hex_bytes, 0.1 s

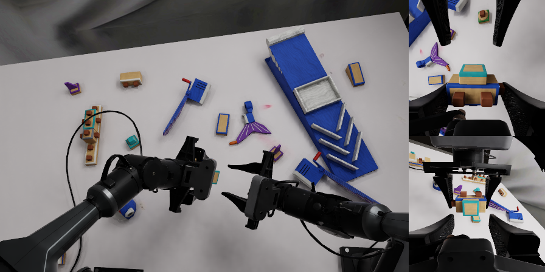R -10 692 205, -84 37 40, 27 -36 89, 55. L -79 716 226, 44 88 21, -27 35 -90, 74. Camera 843, -9 91 41, 99 10 0

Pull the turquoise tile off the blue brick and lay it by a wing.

8047FF7FE80080080076D800800800800800800A9F
